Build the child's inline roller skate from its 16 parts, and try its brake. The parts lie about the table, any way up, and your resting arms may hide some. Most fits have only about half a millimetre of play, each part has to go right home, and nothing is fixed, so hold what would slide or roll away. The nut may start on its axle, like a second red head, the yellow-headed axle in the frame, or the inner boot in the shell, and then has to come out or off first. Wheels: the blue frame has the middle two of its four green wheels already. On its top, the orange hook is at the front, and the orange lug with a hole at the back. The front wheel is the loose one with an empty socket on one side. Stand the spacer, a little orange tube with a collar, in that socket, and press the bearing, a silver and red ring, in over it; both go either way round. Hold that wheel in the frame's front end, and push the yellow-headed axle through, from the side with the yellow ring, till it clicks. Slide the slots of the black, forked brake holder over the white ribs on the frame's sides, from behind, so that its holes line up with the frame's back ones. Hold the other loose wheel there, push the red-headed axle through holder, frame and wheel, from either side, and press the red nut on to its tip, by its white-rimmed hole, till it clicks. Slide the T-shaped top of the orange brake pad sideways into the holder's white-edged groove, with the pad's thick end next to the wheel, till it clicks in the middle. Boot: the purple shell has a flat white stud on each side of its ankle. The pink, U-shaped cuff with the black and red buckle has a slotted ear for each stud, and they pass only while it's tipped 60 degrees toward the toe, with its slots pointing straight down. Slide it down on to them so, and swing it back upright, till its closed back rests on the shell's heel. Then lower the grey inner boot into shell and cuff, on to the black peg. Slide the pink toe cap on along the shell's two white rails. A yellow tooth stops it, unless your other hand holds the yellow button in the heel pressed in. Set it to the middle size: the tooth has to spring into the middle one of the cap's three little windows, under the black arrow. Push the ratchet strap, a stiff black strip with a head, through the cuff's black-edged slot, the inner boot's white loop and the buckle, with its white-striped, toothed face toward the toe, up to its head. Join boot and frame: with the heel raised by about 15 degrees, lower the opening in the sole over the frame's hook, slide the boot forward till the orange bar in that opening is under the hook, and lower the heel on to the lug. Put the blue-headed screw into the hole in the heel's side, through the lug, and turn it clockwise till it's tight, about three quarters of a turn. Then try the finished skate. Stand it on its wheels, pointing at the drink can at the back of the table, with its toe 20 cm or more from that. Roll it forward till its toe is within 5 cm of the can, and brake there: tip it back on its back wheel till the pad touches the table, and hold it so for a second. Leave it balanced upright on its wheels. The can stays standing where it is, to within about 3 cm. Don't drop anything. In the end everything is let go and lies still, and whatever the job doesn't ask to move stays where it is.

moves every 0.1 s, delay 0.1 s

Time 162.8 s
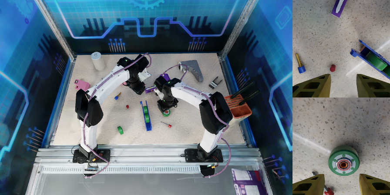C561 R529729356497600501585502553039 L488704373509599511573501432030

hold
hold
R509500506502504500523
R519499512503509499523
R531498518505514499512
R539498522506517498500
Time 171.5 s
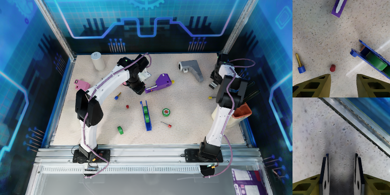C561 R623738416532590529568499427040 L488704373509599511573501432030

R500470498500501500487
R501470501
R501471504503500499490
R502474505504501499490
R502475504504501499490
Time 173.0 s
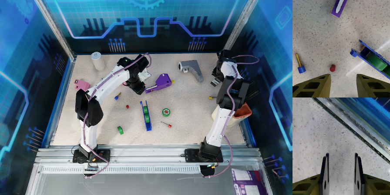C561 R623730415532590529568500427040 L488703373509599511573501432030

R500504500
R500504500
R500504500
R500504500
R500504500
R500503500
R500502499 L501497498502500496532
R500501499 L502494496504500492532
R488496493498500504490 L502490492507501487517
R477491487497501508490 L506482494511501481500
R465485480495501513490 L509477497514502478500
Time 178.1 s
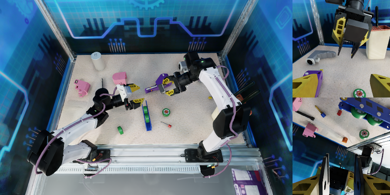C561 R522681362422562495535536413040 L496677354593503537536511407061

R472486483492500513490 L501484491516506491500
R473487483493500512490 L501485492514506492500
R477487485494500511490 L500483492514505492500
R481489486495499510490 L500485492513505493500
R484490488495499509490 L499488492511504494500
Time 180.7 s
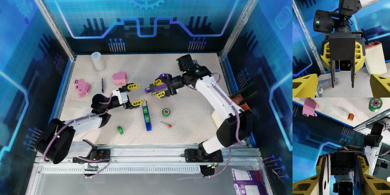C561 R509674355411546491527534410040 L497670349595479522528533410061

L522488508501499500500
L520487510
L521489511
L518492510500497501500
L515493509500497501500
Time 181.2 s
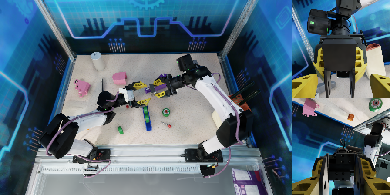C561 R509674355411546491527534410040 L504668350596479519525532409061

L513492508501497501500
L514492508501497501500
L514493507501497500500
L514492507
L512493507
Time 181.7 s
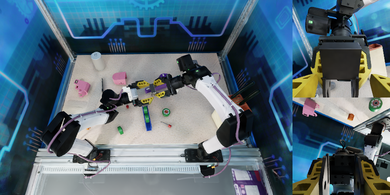C561 R509674355411546491527534410040 L508668351596480520526531409061

L509491506502497500500
L507491505502497500500
L506492504
L506492504
L506492504
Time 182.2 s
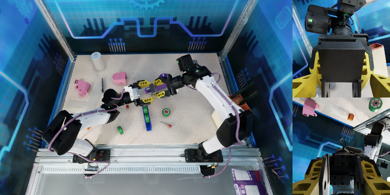C561 R509674355411546491527534410040 L509668352596480521526531409061

L505491503
L504493503
L502497502
hold
hold
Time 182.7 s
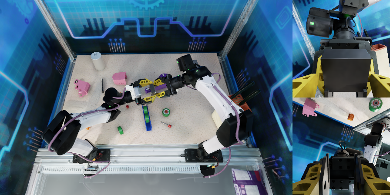C561 R509674355411546491527534410040 L511666353595480522528532410061

hold
L500498499
L500498499
L500498499
L500498499
L500498499
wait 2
L499499499500501500465
L499498499500501500465
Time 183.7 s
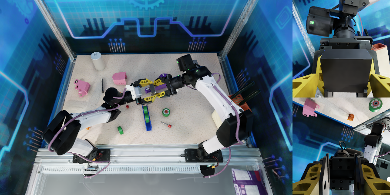C561 R509674355412546491527534410040 L511666353595480523528532410053

L499499499500501500482
L499498500500500499488
L499498500500500500488
L499498500501500500488
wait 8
R500500500501500500522
R500500500501500500522
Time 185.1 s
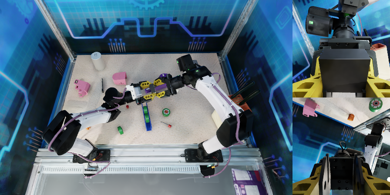C561 R509674355412546491527534410044 L511666353596480522528532410040

R500500500500500500516
hold
L500503499
L500503500
L500503500
L500503500
R507496501 L500503500
R514493501 L500503500
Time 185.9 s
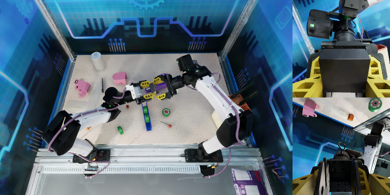C561 R509674355412546491527533410060 L511665353595480522528533410040

R520488502 L500503500
R523484503 L500503500
R517484501 L500503500
R514486498500498502500 L500503500
R512487497500498503500 L500503500
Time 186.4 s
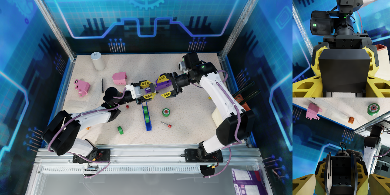C561 R516672357413548493526534410060 L511665353595480522528533410040

R511487498500498503500 L500503500
R510487498500498503500 L500503500
R506489498500498503500 L500503500
R506489499499499504500 L500503500
R507489499499499504500 L500503500
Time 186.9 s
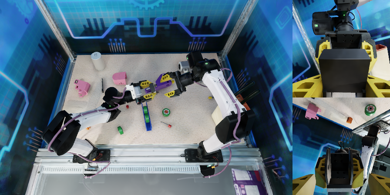C561 R519670357413549492528534410060 L511665353595480522528533410040

R508487500500500504500 L500502500
R507487500500499504500
R504489499500499503500
R502490499500499503500
R500491499499500503500
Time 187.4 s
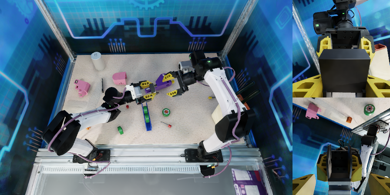C561 R522669357413548491528534410060 L511666353595480522528533410040

R500492500499500504500
R500491500500500504500
R500491500500500504500
R500492500
R500494500
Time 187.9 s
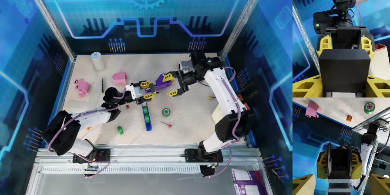C561 R522668357412547491528534410060 L511666353595480522528533410040

R500497500
hold
hold
hold
hold
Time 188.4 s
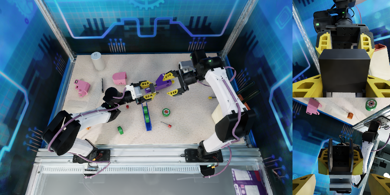C561 R522667357411545491527535410060 L511666353595480522528533410040

L500503504495499498490
R500500500 L500505508491498496490
L500508514485496494490
L499508520481494491490
L498507524478492489490
L497505525477491487490
L497503526476491486490
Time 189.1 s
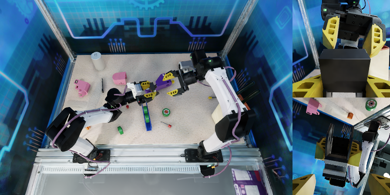C561 R522667357411545491527535410060 L511671357594482530532514406040

L497502525475491485490
L497502525475491484490
L497502525475491484490
L497502526475490484490
L497501527475490484490
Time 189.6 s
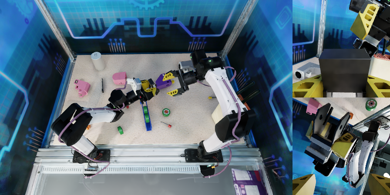C561 R522667357411545491527535410060 L511677365588483545542481411040

R500503504503503498500 L498500527476490483490
R500507509505505497500 L499500528476490483490
R499512516509509495500 L500500529476490484490
R500517520513512493500 L500499530476490484490
R500518524517515492500 L500501530475491484490
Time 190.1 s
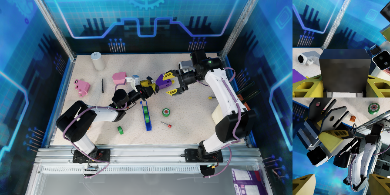C561 R522670360412548497523537410060 L509682374579488560546447429040

R498516529520516491500 L501505530474491485490
R497516533522518491500 L501508530473491486490
R498516538523519491500 L501508530473490486490
R499515540524520491500 L500508530473490486490
R499512542525521491500 L500510530473490486490
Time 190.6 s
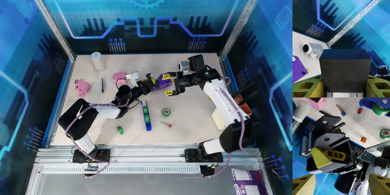C561 R521679367420556520514550415060 L509686382572498570542422454040

R500509542526522491500 L500511530473490487490
R501507542527522492500 L500512530473491487490
R503505543528522492500 L499512530473490487490
R504503543528522493500 L497513531473490487490
R504500543528522493500 L497513531473489487490
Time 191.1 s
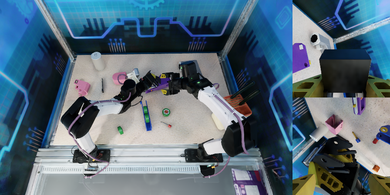C561 R520688377432559544507565424060 L510690389567511573534408483040

R504499542528522494500 L497513531473489487490
R504499539526521495500 L497513531473489487490
R505502537523520495500 L497514530473489488490
R505501532520518496500 L497514529475490488490
R505496527517515498500 L497513525477491490490
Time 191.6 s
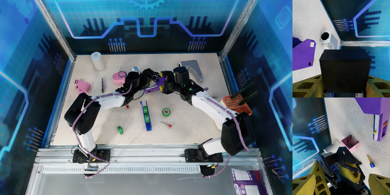C561 R519693387447552566503579439060 L510695398561527574522404516040

R505493521515512499500 L498511520481493491490
R505492515512509500500 L499508517484494492490
R505493510510507500500 L501505515487495493490
R504495507508506500500 L502504515488496493490
R503497506507505500500 L502502514490497494490
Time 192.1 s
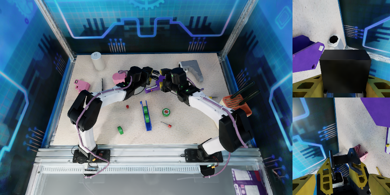C561 R520692392453547575500584446060 L509700403557538573513408538040

R502497505506504500500 L501502515491497494490
R502496504506504500500 L501502515491497494490
R501493505505503501500 L502501513493497494490
R500493504504502501500 L502499511495498495490
R500495503 L502497509497499496490
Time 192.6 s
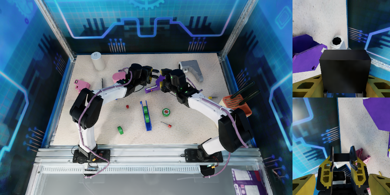C561 R521692393457544578498587450060 L508702406557543570507413548040

R499498501 L502495509499499497490
L502494509500499497490
R499502499 L502494509501499497490
R500502499 L502494508
R500502499 L501496505
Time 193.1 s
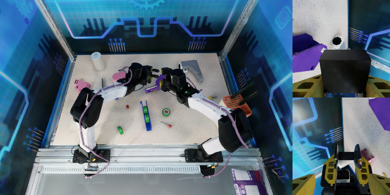C561 R521691393457542580497588452060 L509702407557544570505414550040

R500502499 L501497503
R500502499 L501497501
R500502499 L501498501
R500502499 L501497501
R500502499 L501498501
R500502499 L501497501
R500502499 L501497501
L501497501
R500502499 L501497501
L500498501
hold
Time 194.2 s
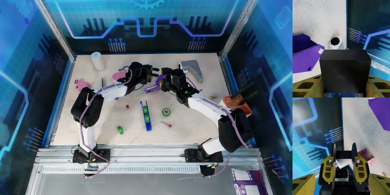C561 R521691393457542580497588452060 L509701408557543570504413550040

hold
hold
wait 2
R495505509
R491509516
R491506517
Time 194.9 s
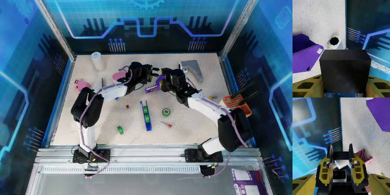C561 R521694394458545579498587450060 L509701408557542570504413549040

R489494520504499502500
R488478523508499504500
R486475525509499505500
R487476522509499505500
R489478520508499504500
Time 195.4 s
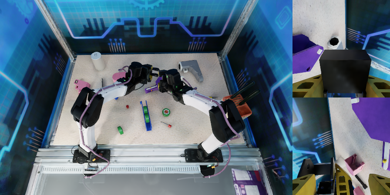C561 R518702397459550576501584445060 L508701408557542571503413549040

R489477519509499504500 L503501497
R489476520509499504500 L504501497
R489476519509499504500 L504501497
R489475520509499504500 L505500496
R489474519509499504500 L506500495
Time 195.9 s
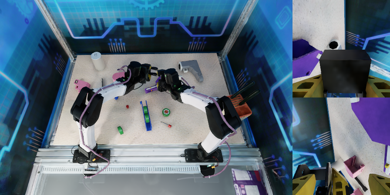C561 R516705400459551576502583445060 L506701410555542572503413549040

R490473518509499505500 L507499494499503500490
R491472515509499505500 L507499494499503500490
R491472514509499505500 L507499495
R491472514509499505500 L506499495
R491472514509499505500 L506499495
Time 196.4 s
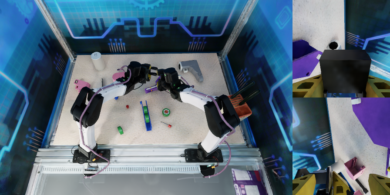C561 R517705401459551576501583445060 L506701410555542572503413549040

R492473513509499505500 L506500494499503500490
R493476511508499504500 L507503493498504500490
R493478508508499504500 L507505491498504500490
R493479508507499504500 L507505491498505500490
R494479508507499504500 L507506491498505500490
R494479508507499504500 L507506491498505500490
R494479507507499504500 L507506490498505501490
R494479507507499504500 L507506490498505501490
R494480507507499504500 L507506490498505501490
R494480507507499503500 L507507490498505501490
R494480507507499503500 L507507490498505501490
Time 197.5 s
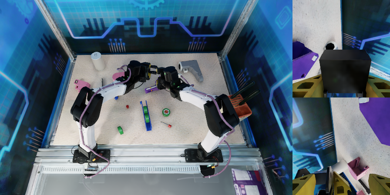C561 R516703403459549577500584446060 L506699411554541574501412548040

R494480507507499503500 L507507490498505501490
R494481507507499503500 L507508490497505501490
R494481506507499503500 L507508490497505501490
R494481506507499503500 L507508490497505501490
R494481506507499503500 L507508490497505501490
R494481506507499503500 L507508490497505501490
R494481506507499503500 L507508490497505501490
R494481506507499503500 L507508490497505501490
R494481506507499503500 L507508490497505501490
R494481506507499503500 L507508490497505501490
R494481506507499503500 L507508490497505501490
R494481506507499503467 L507508490497505501490
R494481506507499503467 L507508490497505501490
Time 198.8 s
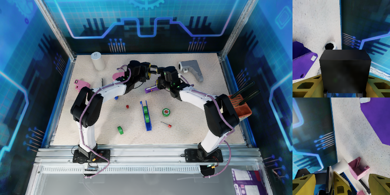C561 R516702403459548577500585447053 L506699411554540574501412548040

R494486503505498502481 L507508490497504501490
R494494499502498501500 L505507492498503501490
R494494499502498501500 L505507492498503501490
R494494499502498501500 L505507492498503501490
R494494499502498501500 L505507492498503501490
R494494499502498501500 L505507492498503501490
R494495499502498501500 L505507492498503501490
R494494499502498501500 L505507492498503501490
R494494499502498501500 L505507492498503501490
R494494499502498501500 L505507492498503501490
R494494499502498501500 L505507492498503501490
R494494499502498501500 L505507492498503501490
R494494499502498501500 L505507492498503501490
R494495499502498501500 L505507492498503501490
R494494499502498501500 L505507492498503501490
R494494499502498501500 L505507492498503501490
R494495499502498501500 L505507492498503501490
R499496496501499500500 L505507492498503501490
R504496492500500500500 L505507492498503501490
R506495489 L505507492498503501490
R507493485 L505507492498503501490
R508490482500500500540 L505507492498503501490
R509488479500500500540 L504507493498503502490
